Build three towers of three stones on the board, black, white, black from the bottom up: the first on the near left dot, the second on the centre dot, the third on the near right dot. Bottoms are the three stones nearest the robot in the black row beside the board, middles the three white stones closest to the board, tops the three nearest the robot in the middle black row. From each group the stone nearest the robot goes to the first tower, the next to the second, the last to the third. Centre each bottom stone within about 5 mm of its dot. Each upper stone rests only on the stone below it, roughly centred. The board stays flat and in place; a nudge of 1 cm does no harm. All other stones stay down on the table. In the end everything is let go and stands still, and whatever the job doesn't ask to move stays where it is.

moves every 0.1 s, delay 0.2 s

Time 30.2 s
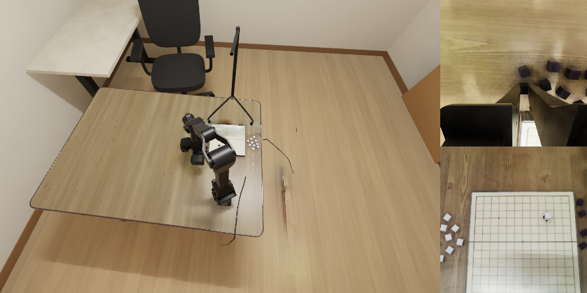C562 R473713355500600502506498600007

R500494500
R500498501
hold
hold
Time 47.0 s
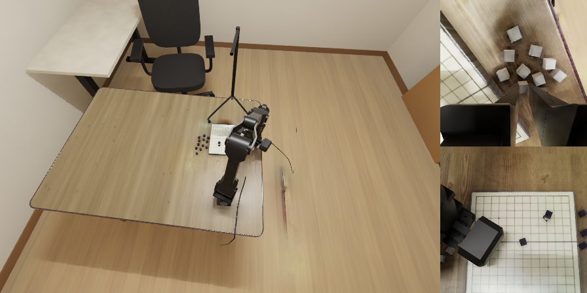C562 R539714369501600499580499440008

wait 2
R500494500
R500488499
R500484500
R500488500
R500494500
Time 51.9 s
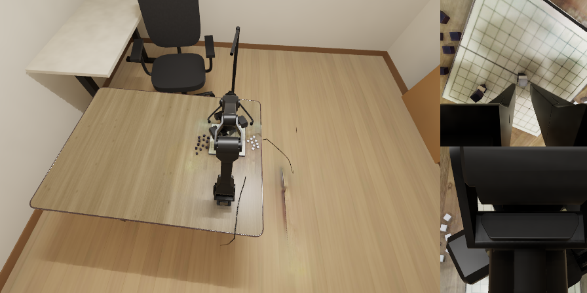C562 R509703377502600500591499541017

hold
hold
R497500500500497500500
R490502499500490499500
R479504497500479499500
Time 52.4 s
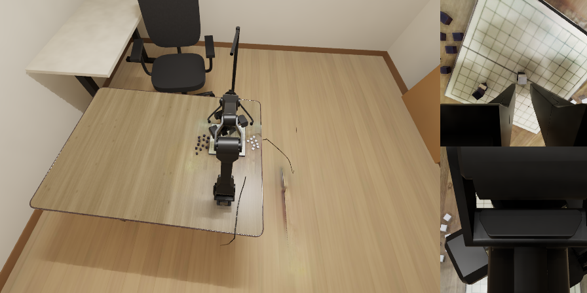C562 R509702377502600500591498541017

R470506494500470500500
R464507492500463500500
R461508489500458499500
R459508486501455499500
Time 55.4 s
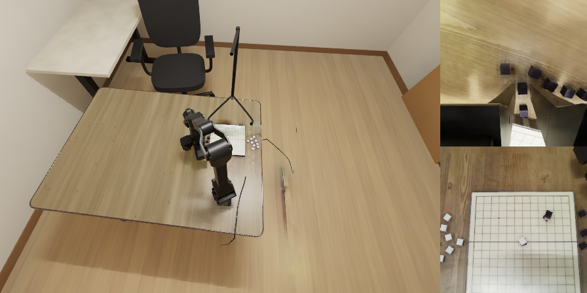C562 R473714361500600502475498597017

R500500500500500500490
R501500499500500500490
R500500500
hold
hold
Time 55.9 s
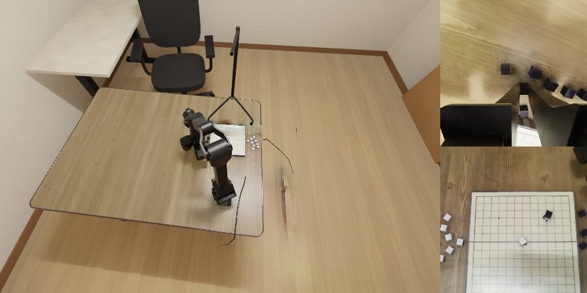C562 R473714361500600502475498597008

hold
R500494500
R500488499
R500485499
R500488499
R500494500
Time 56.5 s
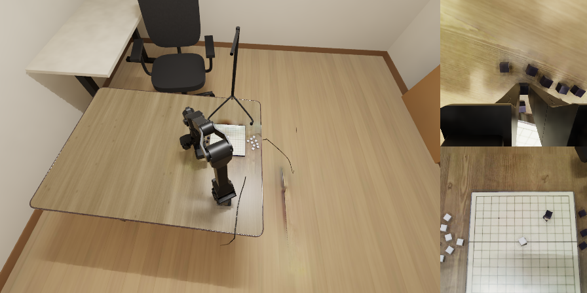C562 R473711362500600502475498597008

hold
hold
hold
R504499503500502500500
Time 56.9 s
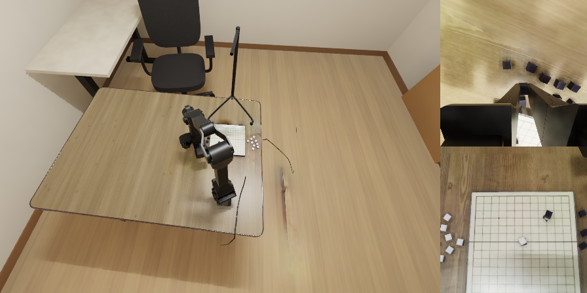C562 R473709361500600502475498597008

R515496511500507500500
R531493520500514500500
R545491526500519500500
R555491526500521500500
R559490522500522500500
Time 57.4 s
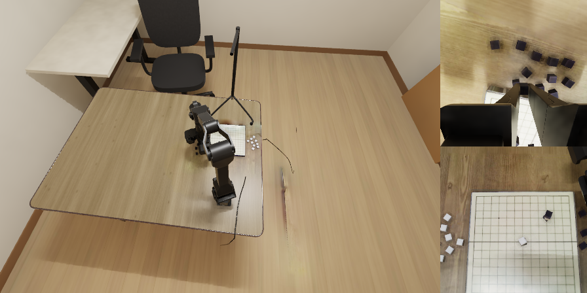C562 R481707367500600502488498599008

R557491516500520500500
R547493510500517500500
R530496505499511500500
R512498501499504500500
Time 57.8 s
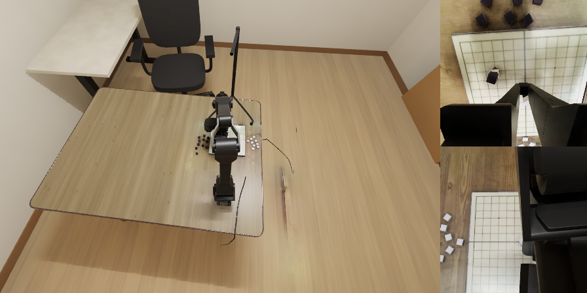C562 R503703375501600502517498599008

R502500500
hold
hold
hold
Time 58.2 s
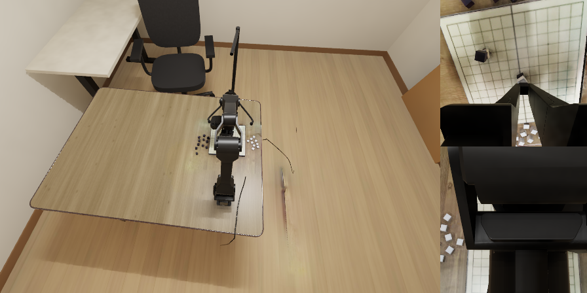C562 R508703376501600501523499597008

R500502500
R500503500
R500504500
R500504500
R500505500
R500505500
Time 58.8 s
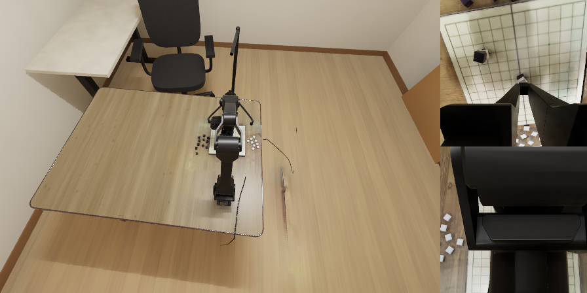C562 R508704376501600501523499597008

R500503500
hold
hold
hold
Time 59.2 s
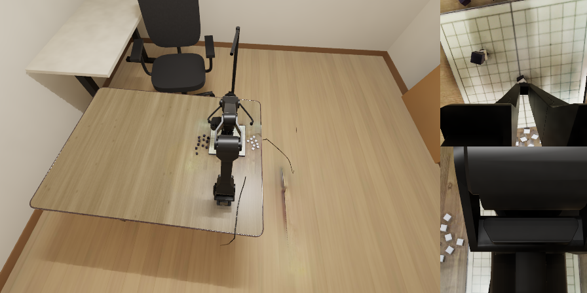C562 R508705376501600501523498597008

hold
R500501499500500500510
R500500499500500500511
R500500500500500500507
R499499502
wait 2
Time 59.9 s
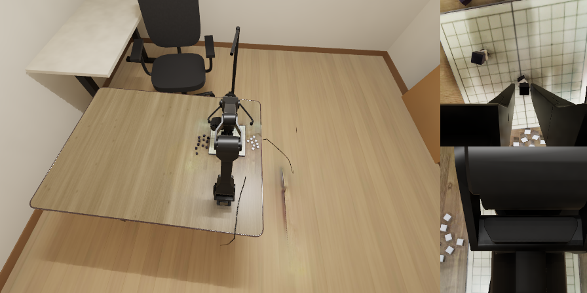C562 R508705376501600501523499597017

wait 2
R501494500
R500488499
R500484499
R500484499
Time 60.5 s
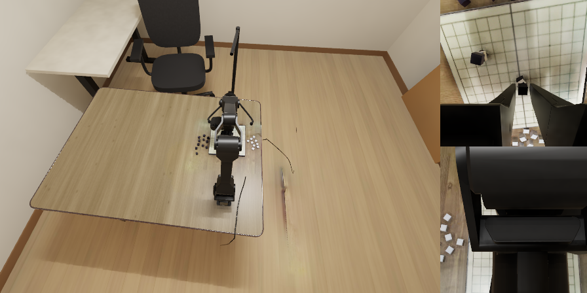C562 R508704377501600502523498597016

R500485500
R500485500
R500489500
R500495500
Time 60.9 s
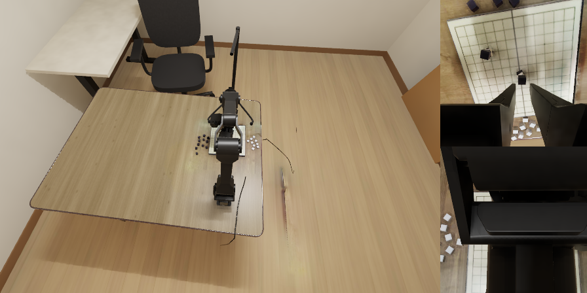C562 R508698376501600502523498597016

hold
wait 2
R491504499500496500500
R468514494500488500500
R444526484500478500500
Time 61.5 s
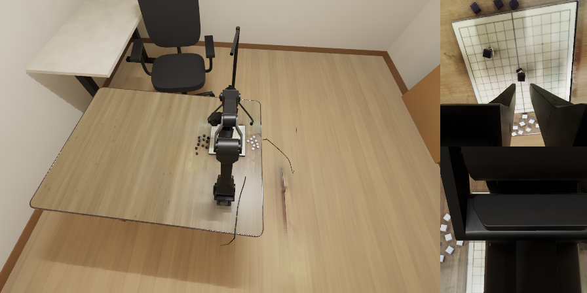C562 R508696376501600502522498597016

R434532475500473500500
R441529470500474500500
R461519476500482500500
R484508489500492500500
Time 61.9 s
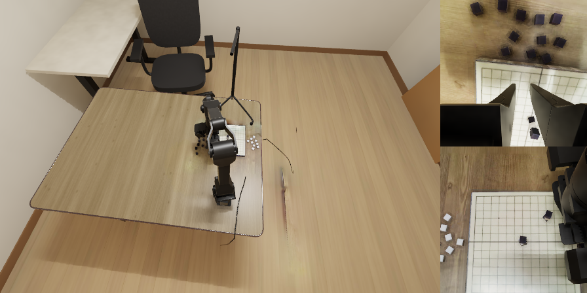C562 R487706369500600502493498600016

R497502498
hold
hold
hold
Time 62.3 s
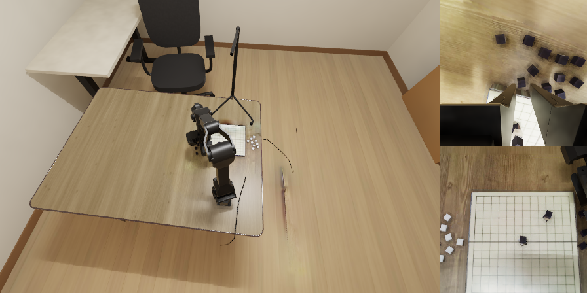C562 R480709364500600502482498598016

R500501500500498500500
R500503500500495500500
R500504500500496500500
R500505500
R500505500
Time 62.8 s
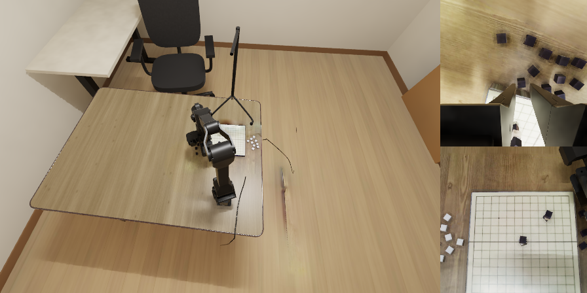C562 R480710364500600502478498598016

R500505500
R500505500
R500505500
R499505500
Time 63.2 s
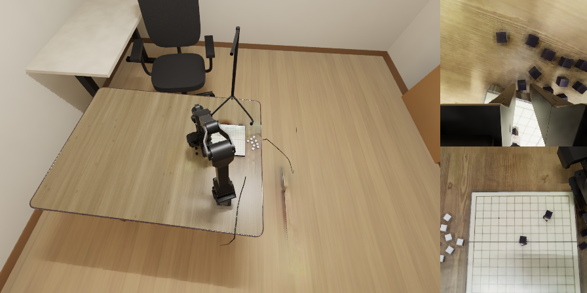C562 R480712364500600502477498597016

R500505500
R500503500
hold
hold
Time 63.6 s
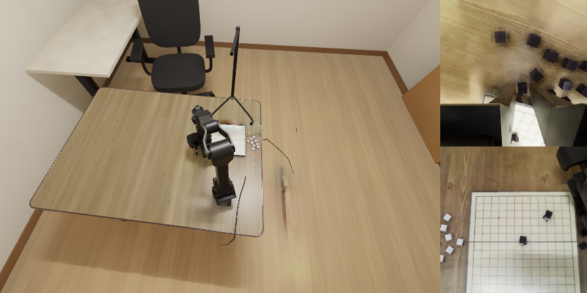C562 R480713364500600502477498597016

hold
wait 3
R500500499500500500491
R500500500500500500491
hold
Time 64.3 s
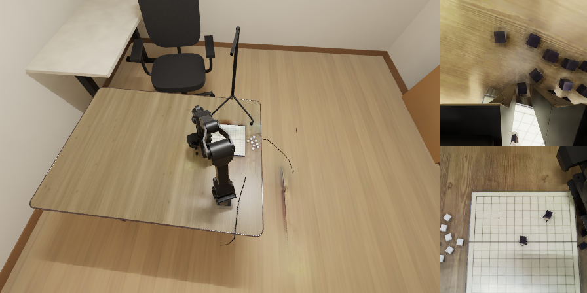C562 R480714364500600502477498597013

hold
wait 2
R500494500
R500488500
R500485501
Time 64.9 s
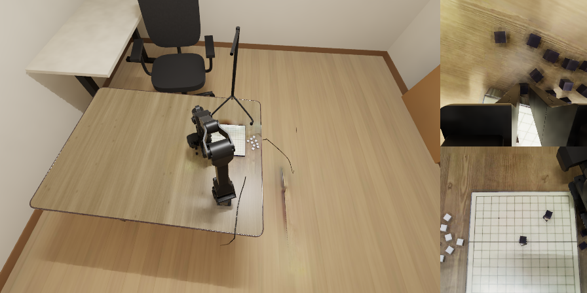C562 R480713364500600502477498597008

R500485500
R500485500
R500485500
R500488500
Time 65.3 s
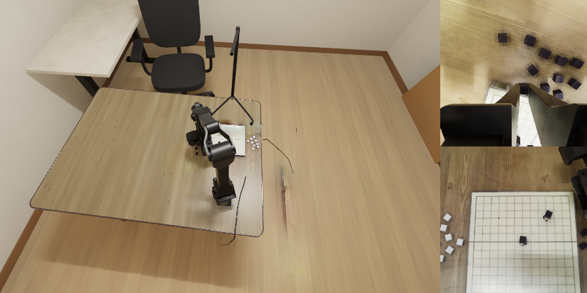C562 R480708364500600502477498597008

R500487500
R500486499
R500484500
R500485500
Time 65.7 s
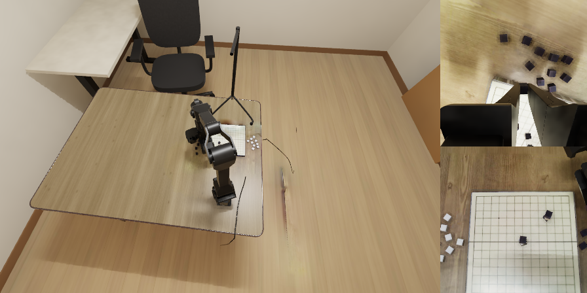C562 R480702365500600502477498597008

R500485500
R500485500
R500487500
R500494500
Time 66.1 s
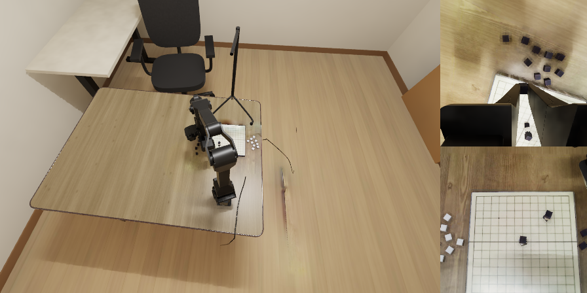C562 R480696364500600502477498597008

hold
hold
hold
R505501501500501500500
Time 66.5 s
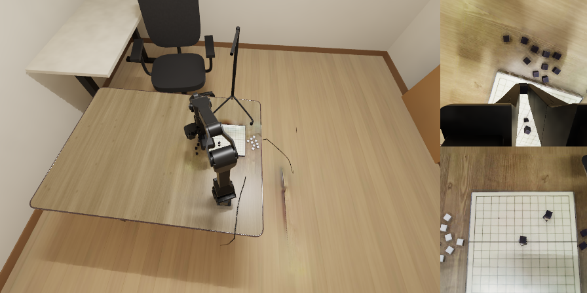C562 R480694364500600502477498597008

R519505505500504500500
R536512509500509500500
R551517509500512499500
R560519505500513499500
R562519499500514500500
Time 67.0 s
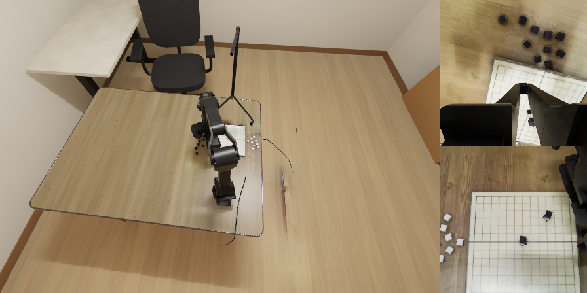C562 R490697367500600502486498599008

R557517494501513500500
R545515491500510500500
R527509493500506500500
R511504497
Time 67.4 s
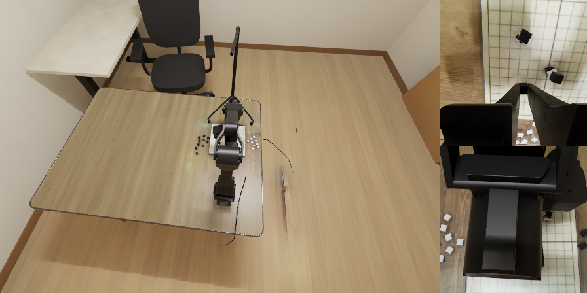C562 R513704366500600502504498600008

R502501499
hold
hold
hold
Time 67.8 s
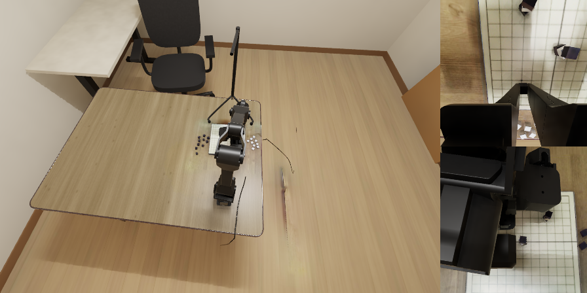C562 R518706365500600502508498600008

R500502500
R499504500
R499505500
R500505500
R500505500
R499504501
R499504501
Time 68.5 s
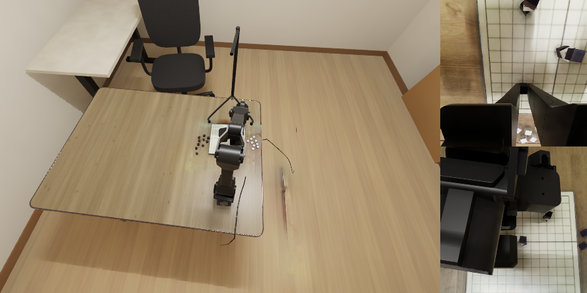C562 R518708365500600502507498600008

R500504501
R500505500
R500503500
hold
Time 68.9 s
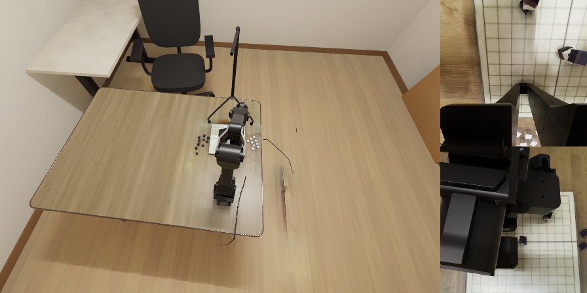C562 R518709365500600502507498600008

hold
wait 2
R500500500500500500512
R500500500500500500512
R500500500500500500508
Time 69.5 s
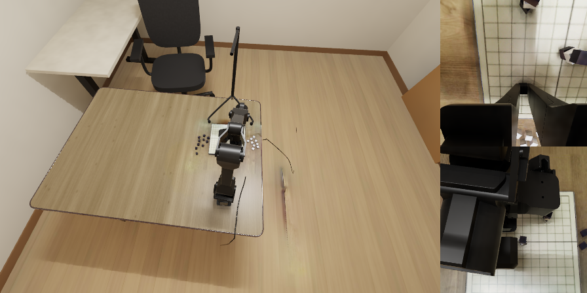C562 R518710365500600502507498600009

hold
hold
hold
hold
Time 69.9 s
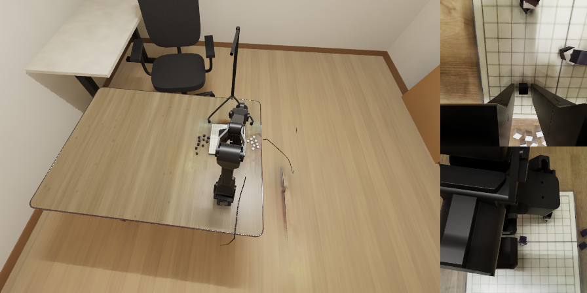C562 R518710365500600502507498600019

R500495500
R500489500
R500491499
R500496500
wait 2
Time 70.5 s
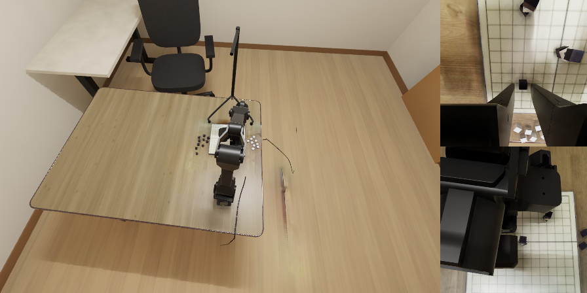C562 R518707365500600502507498600019

R510500507500501500500
R534502521500504500500
R555505529500507499500
R550506524500505499500
R525504510
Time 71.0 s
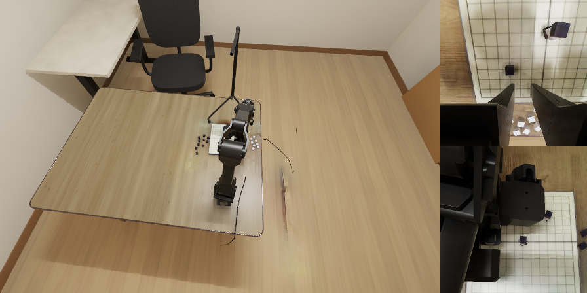C562 R526708370500600502511498599019

R505502502
hold
hold
hold
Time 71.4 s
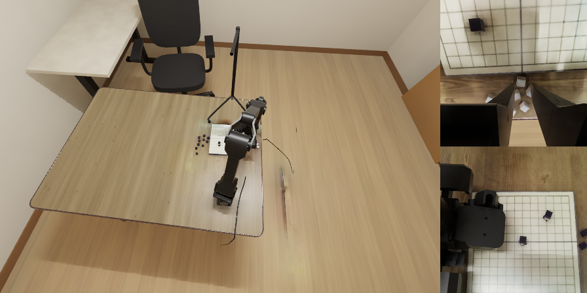C562 R536709374501600502514498599019

hold
R500501500
R500503500
R500504500
R500505500
R500505500
R500505499
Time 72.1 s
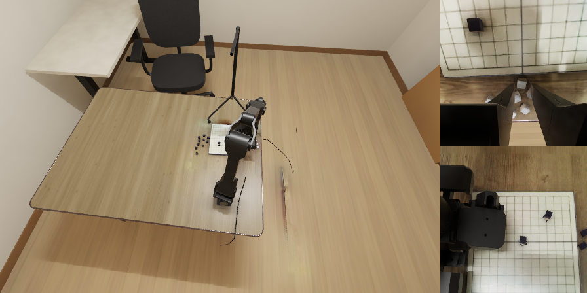C562 R536710374501600502514498599019

R500505500
R500505500
R500505500
R500505500
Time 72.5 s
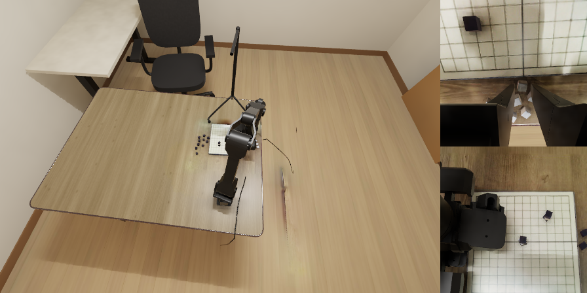C562 R536712374501600502514498599019

R500505500
R500503500
hold
hold
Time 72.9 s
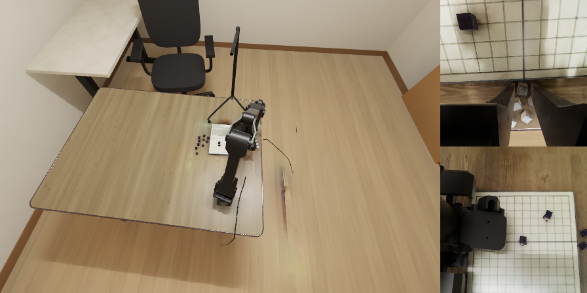C562 R536714374501600502514498599019

hold
R500500499500501500488
R500500500500501500488
hold
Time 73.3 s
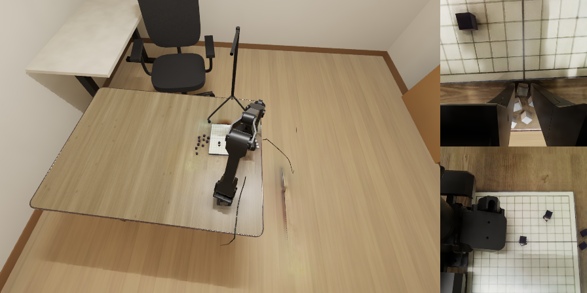C562 R536714374501600501514498599014

hold
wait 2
R500494499
R500488499
R501484501
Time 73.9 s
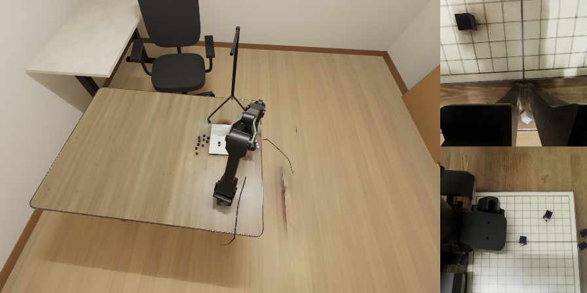C562 R536714374501600502515498599008

R500488500
R500494500
R500498501
hold
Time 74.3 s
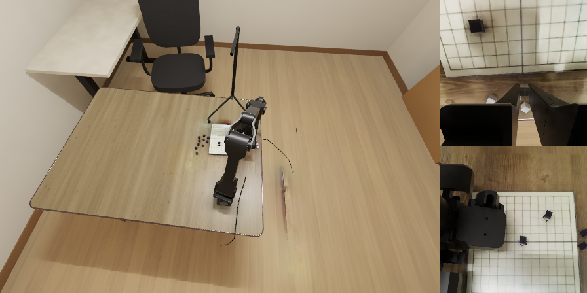C562 R535709374501600501515498599008

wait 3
R488497496500495500500
R462494484500483500500
R444492471500475500500
R453496472500478500500
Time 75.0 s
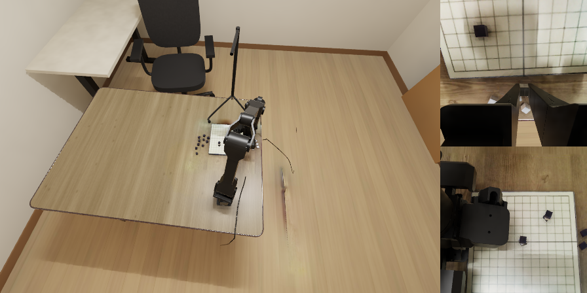C562 R532708373501600502510498599008

R478498486500490500500
R496499496
R500499500
hold
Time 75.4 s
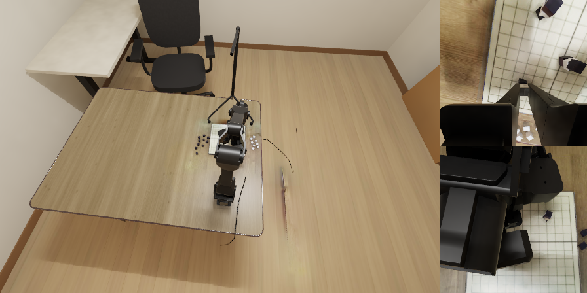C562 R518706364500600502486498599008

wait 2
R500502500
R499503500
R500505500
R500505500
R500504500
R499502499
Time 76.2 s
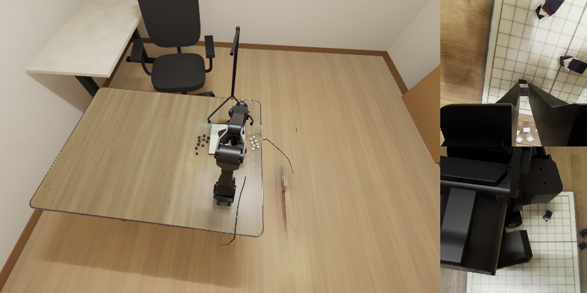C562 R518707364500600502487498599008

hold
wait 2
R500501499500500500509
R501500500500500500509
R500500500500500500507
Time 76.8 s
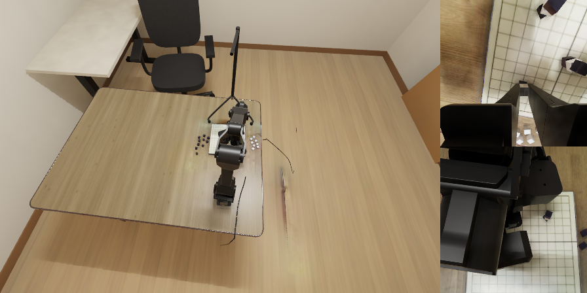C562 R518708364500600502487498599009

hold
hold
hold
hold
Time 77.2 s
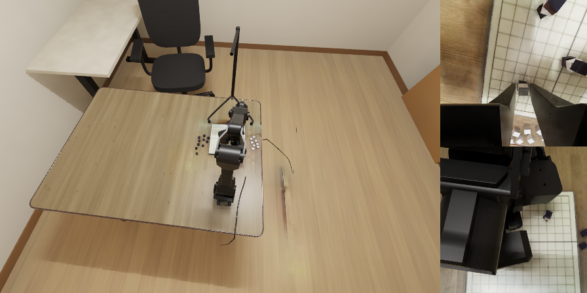C562 R518708364500600502487498599017

R500494499
R500488499
R500485501
R500485500
R500485500
R500485500
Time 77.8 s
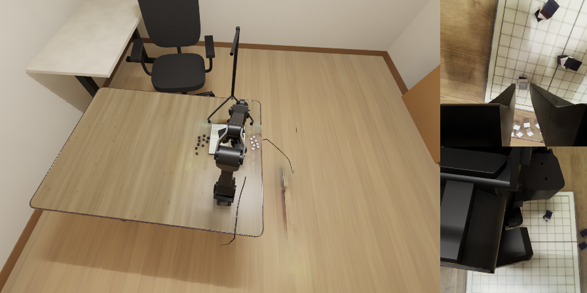C562 R518704364500600502487498599017

R500485500
R500485500
R500484500
R500485500
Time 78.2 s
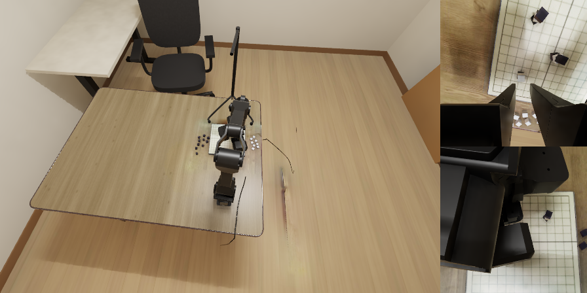C562 R518698364500600502487498599017

R500491500
R500497500
hold
hold
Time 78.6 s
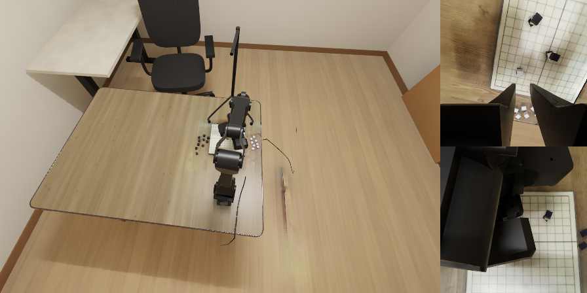C562 R518693364500600502487498599017

R495502502500496500500
R480507508500487500500
R461514513500476500500
R444519514500467500500
R434522509500462500500
